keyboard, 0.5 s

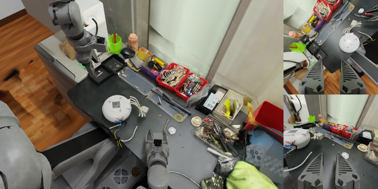R 79 896 381, 6 57 82, 100 -4 -5, 57. L -217 703 622, 6 98 18, 1 18 -98, 74. Camera 955, 1 83 56, 100 -1 0

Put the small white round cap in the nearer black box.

R> d41 f5 k4 e7 j2 x8 L> a35 r30 w21 i1 q1 l4
